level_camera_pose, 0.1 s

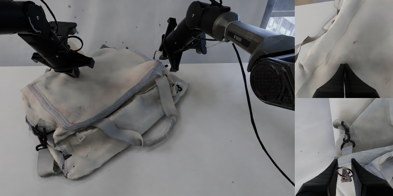R 50 306 610, -35 72 60, 2 65 -76, 22. L -211 307 499, 11 86 50, 98 0 -22, 0. Camera 449, -1 63 78, 100 1 0
R513576402465572560502565424022 L447577375511586550598500478000

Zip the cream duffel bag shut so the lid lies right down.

R512576402465572561502565424000 L447580373510588546597500478000
